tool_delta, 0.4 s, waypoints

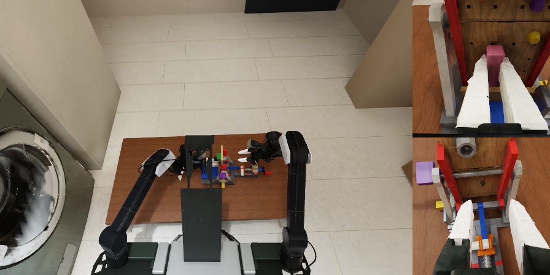R 153 999 574, -89 44 13, 14 -1 99, 34. L 34 1081 580, 100 5 -3, -3 -1 -100, 14. Camera 1455, -2 82 57, 100 2 0

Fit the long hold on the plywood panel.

R500500500500500500501 L495501507500511501486
